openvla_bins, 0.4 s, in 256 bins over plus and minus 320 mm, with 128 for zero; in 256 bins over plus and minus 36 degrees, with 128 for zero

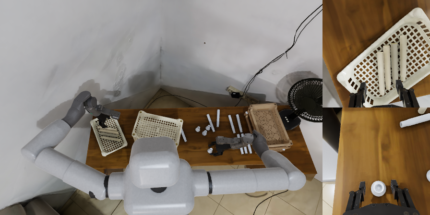R 318 269 1231, -72 35 61, -4 -89 46, 48. L -341 92 1217, 16 48 86, -16 88 -46, 55. Camera 1246, 1 -46 -89

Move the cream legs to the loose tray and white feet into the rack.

128 128 128 128 128 128 16 128 128 128 128 128 128 196
